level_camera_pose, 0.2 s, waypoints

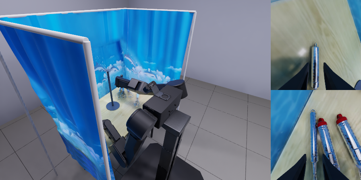R -170 813 1246, -4 88 47, 99 12 -13, 30. L -345 830 659, -54 76 36, -23 -55 81, 28. Base. Camera 871, 0 56 83, 100 0 0
R457703561496588547599512487030 L414708415446576536477445581028 B500500500

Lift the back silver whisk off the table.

R457703561496588548599512487031 L415707414446576536477446581029
